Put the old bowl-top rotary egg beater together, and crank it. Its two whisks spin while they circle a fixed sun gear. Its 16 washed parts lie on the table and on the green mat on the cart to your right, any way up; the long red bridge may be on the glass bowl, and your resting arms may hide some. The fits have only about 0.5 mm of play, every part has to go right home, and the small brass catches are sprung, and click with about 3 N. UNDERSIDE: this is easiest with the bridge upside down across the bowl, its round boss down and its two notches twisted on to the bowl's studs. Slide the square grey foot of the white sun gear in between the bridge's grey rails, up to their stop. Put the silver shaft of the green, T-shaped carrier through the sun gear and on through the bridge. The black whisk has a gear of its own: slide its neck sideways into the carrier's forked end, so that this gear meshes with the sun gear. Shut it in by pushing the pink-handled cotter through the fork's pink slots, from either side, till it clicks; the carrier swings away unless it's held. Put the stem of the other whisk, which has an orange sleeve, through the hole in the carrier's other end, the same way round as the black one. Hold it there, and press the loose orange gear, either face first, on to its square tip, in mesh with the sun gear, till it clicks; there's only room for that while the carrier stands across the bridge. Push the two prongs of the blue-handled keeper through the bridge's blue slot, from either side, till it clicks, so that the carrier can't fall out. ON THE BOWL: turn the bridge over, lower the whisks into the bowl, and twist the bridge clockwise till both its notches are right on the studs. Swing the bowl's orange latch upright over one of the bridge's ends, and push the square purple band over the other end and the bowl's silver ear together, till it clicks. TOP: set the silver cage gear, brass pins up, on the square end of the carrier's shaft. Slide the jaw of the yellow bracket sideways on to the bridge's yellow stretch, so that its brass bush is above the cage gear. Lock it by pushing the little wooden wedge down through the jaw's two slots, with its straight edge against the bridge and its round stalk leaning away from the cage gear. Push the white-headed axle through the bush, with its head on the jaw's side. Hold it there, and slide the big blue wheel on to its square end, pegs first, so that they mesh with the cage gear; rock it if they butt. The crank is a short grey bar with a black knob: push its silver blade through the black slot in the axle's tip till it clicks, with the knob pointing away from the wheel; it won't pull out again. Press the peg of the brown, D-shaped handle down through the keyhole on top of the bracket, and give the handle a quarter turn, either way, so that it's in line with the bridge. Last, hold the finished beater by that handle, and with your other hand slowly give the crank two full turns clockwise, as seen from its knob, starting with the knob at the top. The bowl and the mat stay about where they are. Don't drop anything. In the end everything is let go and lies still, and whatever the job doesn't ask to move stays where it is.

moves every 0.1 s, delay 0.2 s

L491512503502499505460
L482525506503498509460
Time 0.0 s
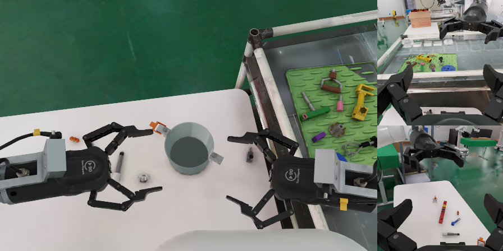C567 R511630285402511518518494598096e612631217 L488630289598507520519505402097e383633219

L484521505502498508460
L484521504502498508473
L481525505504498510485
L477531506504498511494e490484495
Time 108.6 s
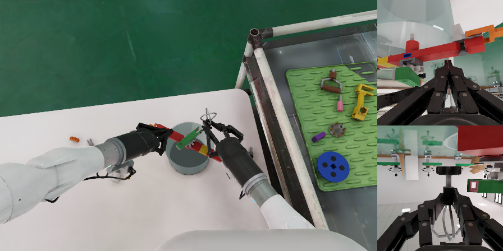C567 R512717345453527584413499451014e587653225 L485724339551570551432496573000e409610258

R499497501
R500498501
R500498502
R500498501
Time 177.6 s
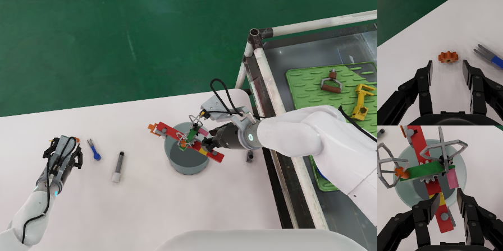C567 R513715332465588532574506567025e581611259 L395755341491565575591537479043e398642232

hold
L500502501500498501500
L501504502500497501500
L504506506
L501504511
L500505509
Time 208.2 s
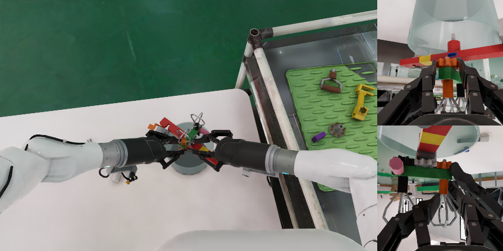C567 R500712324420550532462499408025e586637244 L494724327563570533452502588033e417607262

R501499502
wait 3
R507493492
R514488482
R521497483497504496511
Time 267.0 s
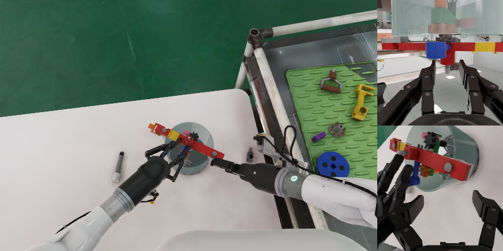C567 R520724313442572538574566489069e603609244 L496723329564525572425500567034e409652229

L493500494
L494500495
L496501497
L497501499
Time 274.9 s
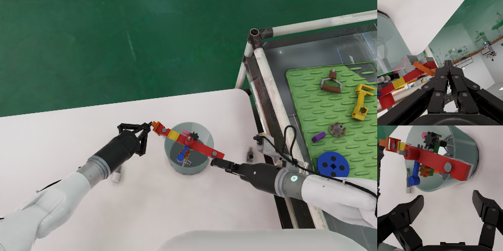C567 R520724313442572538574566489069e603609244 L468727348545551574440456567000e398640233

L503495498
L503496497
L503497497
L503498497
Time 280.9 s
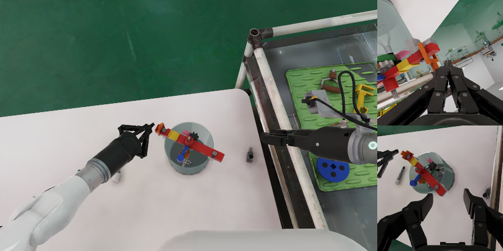C567 R549686323447575540585544530045e611582235 L470721344545551573440457567000e397647223

R531501501503497493500
R540502503504498492500
R526501502502499495500e505504494
R525505499501499495500
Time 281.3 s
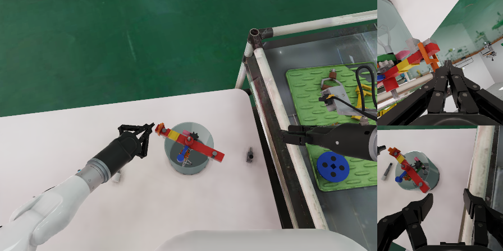C567 R561685325452577543587535535045e612581233 L470721344545551573440457567000e397647223

R530509500502498493500
R537512500503498492500
R524509500501499495500
R523512499501499494500
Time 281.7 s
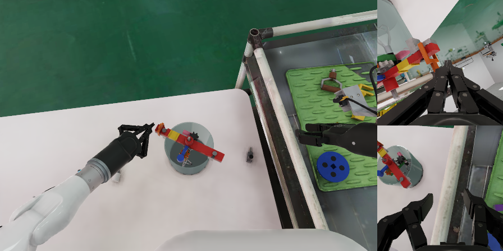C567 R573687326458579544589525539045e613582231 L470721344545551573440457567000e397647223

R527515500501497492500
R533519500501497491500
R522514499501499495500
R515515499501498495500
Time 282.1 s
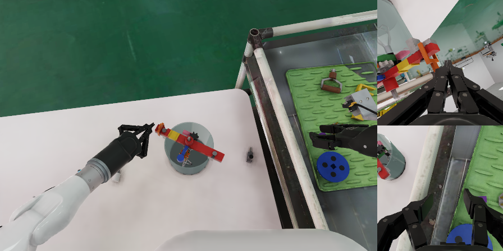C567 R584692326465582545589515542045e614584231 L470721344545551573440457567000e397647223

R517518501501498494500
R518519500500498494500
R513515501500498495500
R508509501500499497500
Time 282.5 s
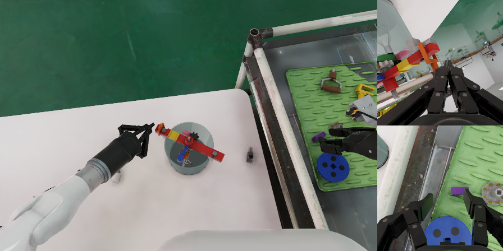C567 R591698326470584545589507545045e614587232 L470721344545551573440457567000e397647223

R504509502500499498500
R502509503
R500510503500499498500
R500508503
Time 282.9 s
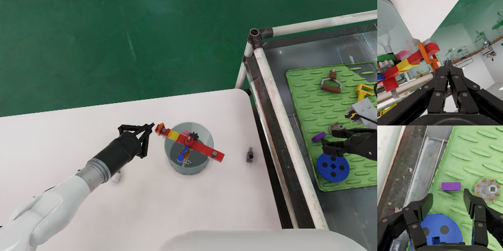C567 R595702327473585545589503546045e613589234 L470721344545551573440457567000e397647223

R500507502
R501508501500499499500
R500508502
R500505502
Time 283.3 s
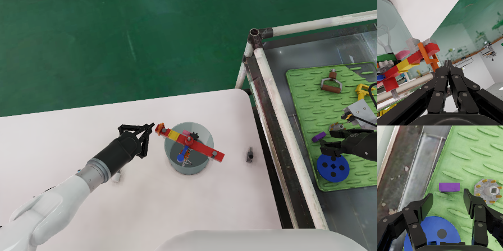C567 R595706328475586545588502547045e612590235 L470721344545551573440457567000e397647223

R500502501
hold
hold
hold
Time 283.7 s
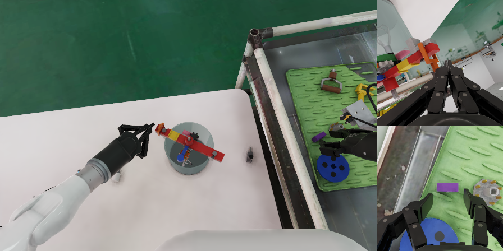C567 R595707328475586545588501548045e612592236 L470721344545551573440457567000e397647223

R498504501501500500500
R498507502502501501500
R498510503
R500510503
R499508504
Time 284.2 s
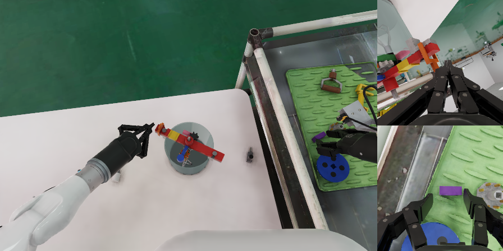C567 R594709329474585546588501548045e612593236 L470721344545551573440457567000e397647223

R499504503
R500504503
R499505504
R497506504
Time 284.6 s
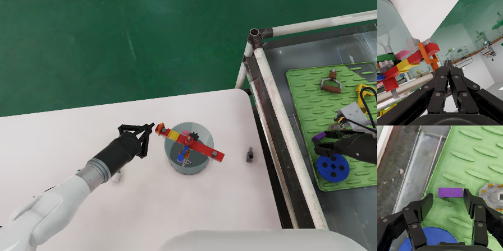C567 R594712330474585547588501547045e611596237 L470721344545551573440457567000e397647223

R497506503
R499504502
R500502501
R500500500500500500460
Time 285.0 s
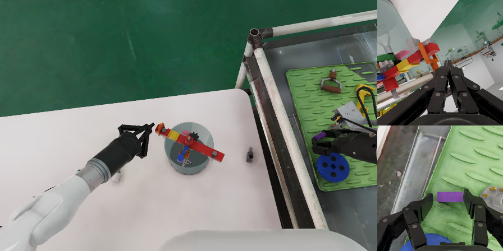C567 R593714331474585547588501547045e610597238 L470721344545551573440457567000e397647223

R499500499500500500460
R500500499500500500467
R502500500500500500469
R502500500500500499469
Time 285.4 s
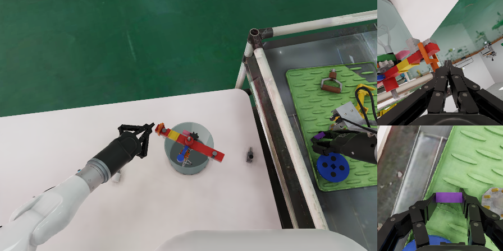C567 R593714332474585546588501547032e610598239 L470721344545551573440457567000e397647223

R499500500500500500469
R499500500
hold
hold
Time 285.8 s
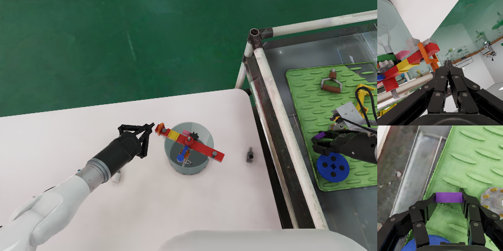C567 R593714332475585547588501547032e610597239 L470721344545551573440457567000e397647223

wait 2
R498485500500499500490
R496470500500498500490
R488456502502493500490
R480454500502490500490
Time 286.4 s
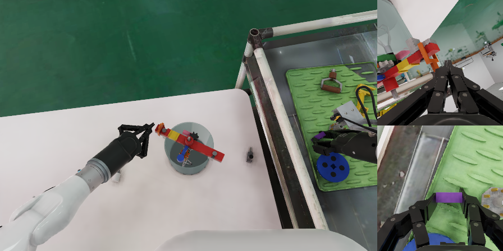C567 R592709331473585546588501548032e610594238 L470721344545551573440457567000e397647223

R471455498502489501490
R467457498502489502490
R466469496501490501490
R466480497500490501490
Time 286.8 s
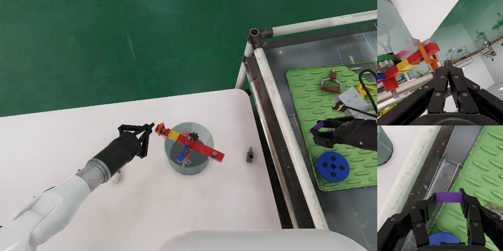C567 R583693331467583544581501559032e610586237 L470721344545551573440457567000e397647223

R465485496499490501490
R465492496499492501490
R463498495500492500490
R463502495500491500490
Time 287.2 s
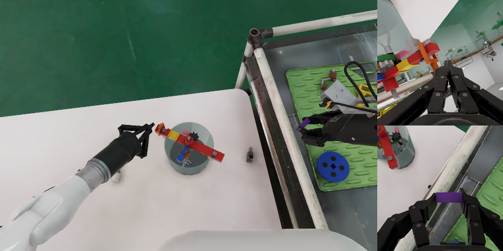C567 R568685328459583538572503570032e608582239 L470721344545551573440457567000e397647223

R468510495499492499490e492507511
R469518494498492499490
R471523491498492498490
R475526492499493498490
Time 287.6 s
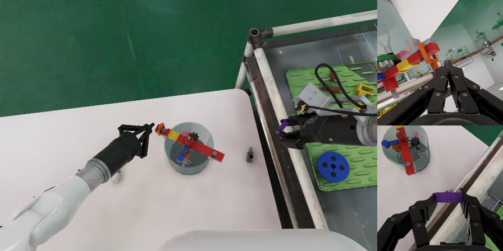C567 R556688326456583534564503576032e605582242 L470721344545551573440457567000e397647223

R477528493499494498490
R479531492498494498490
R479530492499494498490
R480531493499494498490
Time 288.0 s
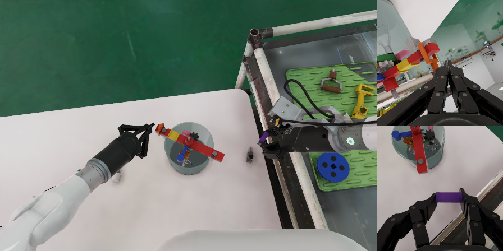C567 R546698323455585527557504582032e601587247 L470721344545551573440457567000e397647223

R481531492499494498490
R482532493500495499490
R484533493500496499490
R487534492500496498490
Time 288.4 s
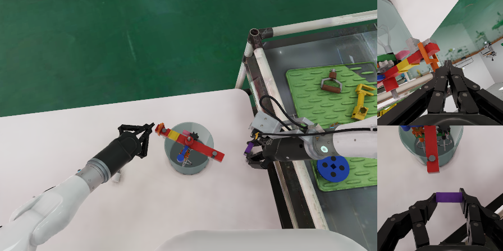C567 R539710319455586523550503586032e597593251 L470721344545551573440457567000e397647223

R488531495501496498490
R491526497501497499490
R494522498
R495518499501499500490
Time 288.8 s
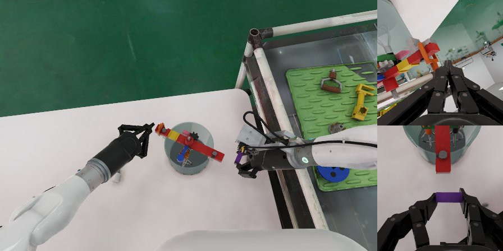C567 R534723316456587521546502589032e594600253 L470721344545551573440457567000e397647223

R496510500
R495507502
R494505505
R492506504
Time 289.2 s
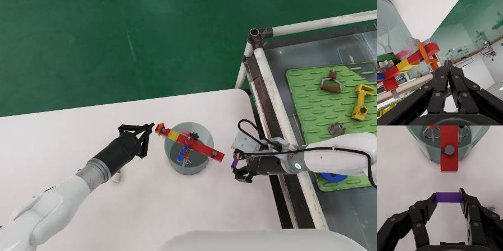C567 R533729316456587521545501590032e592605254 L470721344545551573440457567000e397647223

R493505504
R494505504
R494505503
R493505502
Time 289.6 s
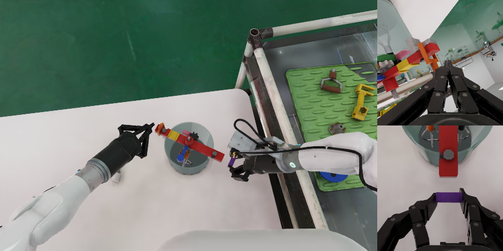C567 R530731317456587521545501589032e590607255 L470721344545551573440457567000e397647223

R495502502
R498500502
R500500502
hold
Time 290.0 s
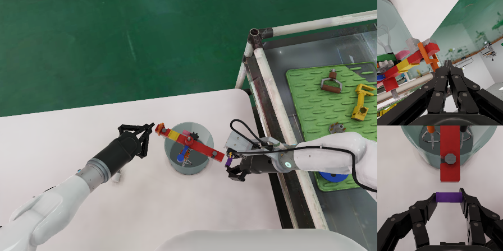C567 R529733317456587521544501590032e588609256 L470721344545551573440457567000e397647223

hold
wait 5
R497499501501499500490
R495498502
R495498502
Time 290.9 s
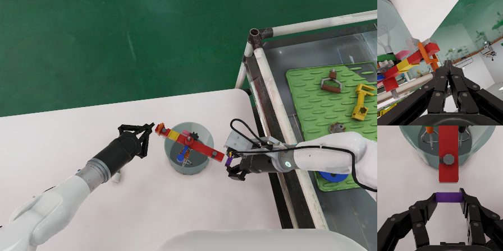C567 R529733318456587521544501590032e588609256 L470721344545551573440457567000e397647223

R496499503
R497499503
R497500503
R498500503
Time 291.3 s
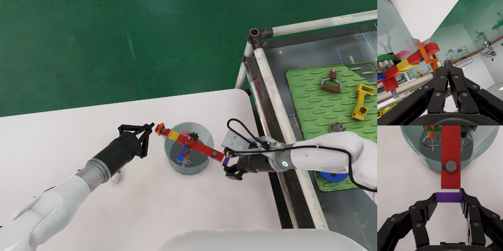C567 R526732318455587521544501590032e587609256 L470721344545551573440457567000e397647223

R499500503
R500500502
R499500501
R498500500
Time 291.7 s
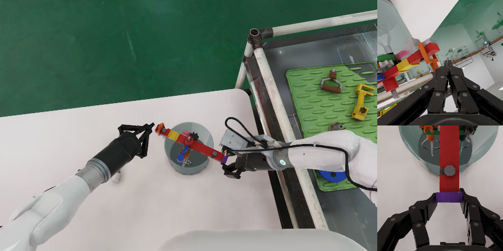C567 R526732319455587522544500590032e586609257 L470721344545551573440457567000e397647223

R497500500
R495500502
R493499504
R492499503
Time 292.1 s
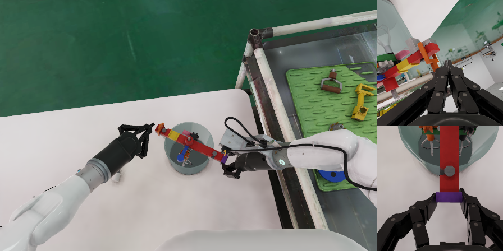C567 R525733319456587521544500590032e586609257 L470721344545551573440457567000e397647223

R492498503
R491498504
R492498504
R492498504
